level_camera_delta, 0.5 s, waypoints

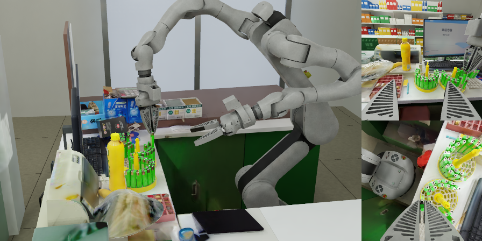R -126 687 1754, 10 99 -10, -85 3 -52, 9. L 55 629 1546, -93 36 -8, -9 -1 100, 118. Camera 839, 0 34 94, 100 0 0

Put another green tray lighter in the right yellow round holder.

R499525505500500500491
